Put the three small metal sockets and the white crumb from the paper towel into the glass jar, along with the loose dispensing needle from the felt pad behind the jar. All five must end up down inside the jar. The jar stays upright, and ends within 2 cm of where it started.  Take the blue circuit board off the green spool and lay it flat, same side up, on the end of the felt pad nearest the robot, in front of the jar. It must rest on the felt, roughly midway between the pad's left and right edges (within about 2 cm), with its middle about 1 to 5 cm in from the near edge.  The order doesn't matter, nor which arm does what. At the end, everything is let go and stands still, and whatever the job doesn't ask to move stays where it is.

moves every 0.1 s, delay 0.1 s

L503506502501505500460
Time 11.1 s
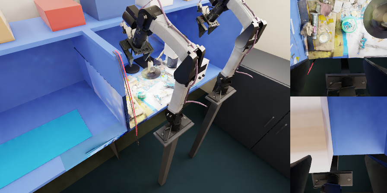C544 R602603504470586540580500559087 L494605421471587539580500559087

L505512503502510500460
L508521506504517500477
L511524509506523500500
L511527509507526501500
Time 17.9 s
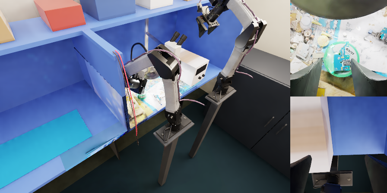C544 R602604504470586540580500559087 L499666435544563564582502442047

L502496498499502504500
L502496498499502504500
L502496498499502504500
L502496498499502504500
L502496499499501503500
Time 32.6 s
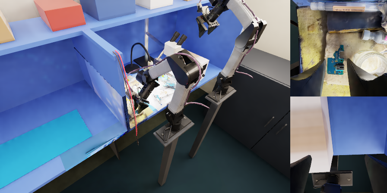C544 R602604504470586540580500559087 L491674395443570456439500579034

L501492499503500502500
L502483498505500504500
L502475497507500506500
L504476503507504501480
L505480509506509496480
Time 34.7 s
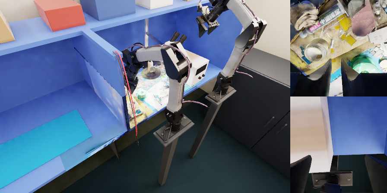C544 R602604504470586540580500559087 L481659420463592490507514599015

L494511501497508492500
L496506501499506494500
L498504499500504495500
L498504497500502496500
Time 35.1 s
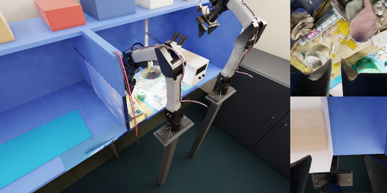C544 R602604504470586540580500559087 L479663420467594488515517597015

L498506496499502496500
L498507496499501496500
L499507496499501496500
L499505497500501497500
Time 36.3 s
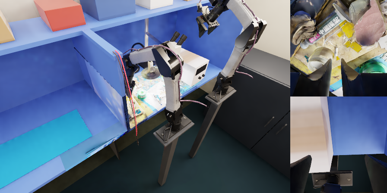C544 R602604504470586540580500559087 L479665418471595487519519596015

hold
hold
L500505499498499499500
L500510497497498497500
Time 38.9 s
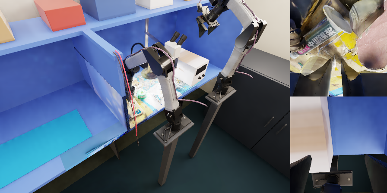C544 R602604504470586540580500559087 L480676416482596478520526595015

hold
L501500499499500499485
L501500499499500499485
L500500499500501500495
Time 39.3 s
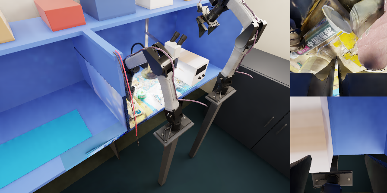C544 R602604504470586540580500559087 L480677416482596477519526595005

L500499500500501500495
L501499499500501500495
L499493500501501502495
L497487502503501503495
L496478503505501506495
L493469505508501509495
L492460506510501512495
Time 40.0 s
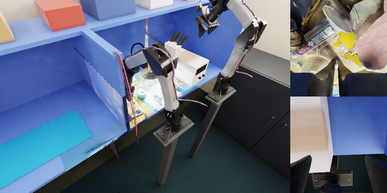C544 R602604504470586540580500559087 L480674416480596479518525595005

L493456506511501512495
L496468504508501509495
L499481502505501505495
L500490500502501502495
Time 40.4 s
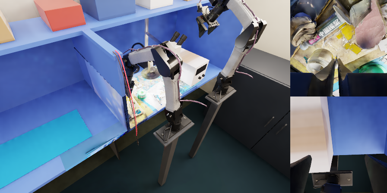C544 R602604504470586540580500559087 L478665418471595486516519597005

L501492500
L500492500
L500492501502501502495
L500492501502501502495
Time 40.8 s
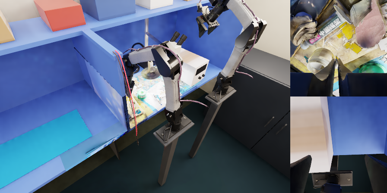C544 R602604504470586540580500559087 L478665417471595486516519597005

L500494501
L500497500
hold
hold
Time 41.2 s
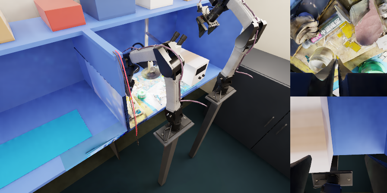C544 R602604504470586540580500559087 L478663418469594488517518597005

hold
L503498498502502502495
L504494495503504504496
L508493491507509507496
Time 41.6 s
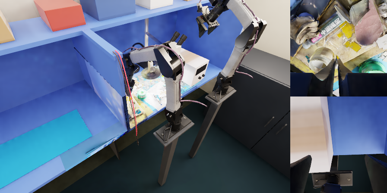C544 R602604504470586540580500559087 L478662417467594490518517597005

L510495490509513508496
L512497489510514509496
L510498491510514509496
L508499491510513510495
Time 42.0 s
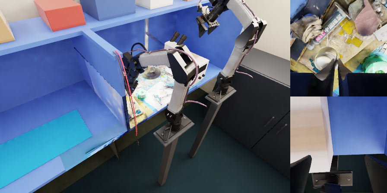C544 R602604504470586540580500559087 L480658415452588507528508596005

L507499491509513511496
L507501491509512512495
L508502492509512513496
L509503492508511513496
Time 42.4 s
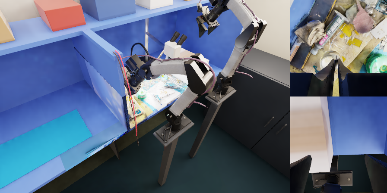C544 R602604504470586540580500559087 L480655412438575523537502593005

L510503493508511513496
L509502494508509514496
L508502494508508514496
L505500495507505512496
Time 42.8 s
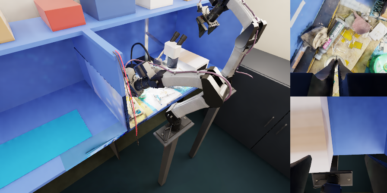C544 R602604504470586540580500559087 L482652409426557536543500590005

L501499495507502510496
L501502498504501505496
L502507499
L502509501
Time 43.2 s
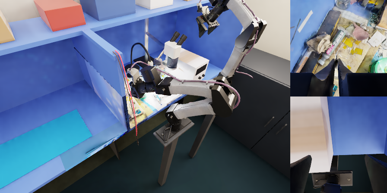C544 R602604504470586540580500559087 L482650408420546539544499590005

L502509501500502498496
L501508501
L501508501500502498496
L501506502
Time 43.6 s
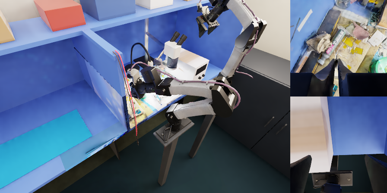C544 R602604504470586540580500559087 L482650408421546540544499590005

L501504502
L501502501
L501502500
hold
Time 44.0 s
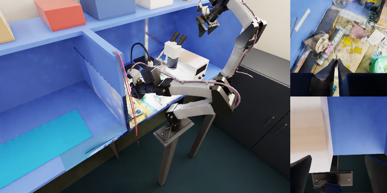C544 R602604504470586540580500559087 L482651408421546541545498589005

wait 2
L500509499497499496496
L501517498495499493496
L501515498496499494496
L501512498497500495496
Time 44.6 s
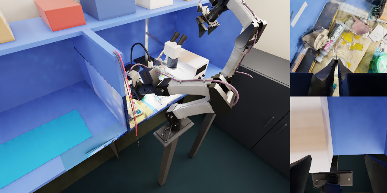C544 R602604504470586540580500559087 L483656408425553539545499589005

L501510499497500496496
L501511499497500496496
L501510499497500496496
L501509499497500496496
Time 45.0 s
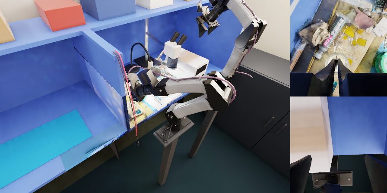C544 R602604504470586540580500559087 L483660407427558537545500589005

L501507499498500497496
L501504499
L501505499498500498496
L501507499498500497496
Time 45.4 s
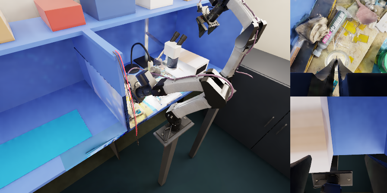C544 R602604504470586540580500559087 L483662407429561536545500589005

L501506499498499497496
hold
hold
hold
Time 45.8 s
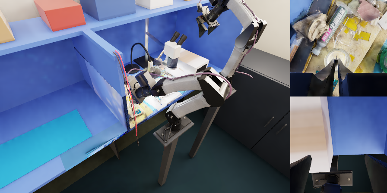C544 R602604504470586540580500559087 L484664407431563535545501589005

hold
L499498501
L499497501
L499497501
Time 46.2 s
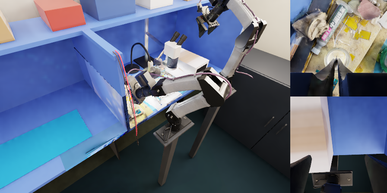C544 R602604504470586540580500559087 L484665407431564535545501589005

L498497501
L498496501
L498496501
L498496501
L498496501
L498496501
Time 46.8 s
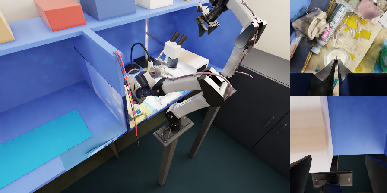C544 R602604504470586540580500559087 L484665407431564534545500589005

L498496501
L498497501
L498498501
L499498501
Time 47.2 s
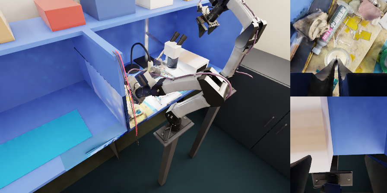C544 R602604504470586540580500559087 L484664407431563534544500590005

hold
hold
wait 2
L500500500500501500514
L500500500500501500505
